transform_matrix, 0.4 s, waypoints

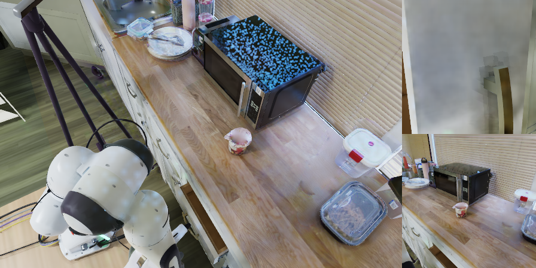R 294 -184 -144, 80 29 -53, -56 2 -83, 16. Camera 178 -485 983, 30 49 -82, 85 -53 0
matrix: 0.227 -0.555 0.800 0.294 -0.958 0.023 0.287 -0.184 -0.178 -0.831 -0.527 -0.144; gripper: 0.016

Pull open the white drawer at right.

matrix: 0.228 -0.560 0.797 0.289 -0.958 0.018 0.286 -0.183 -0.175 -0.828 -0.532 -0.145; gripper: 0.027
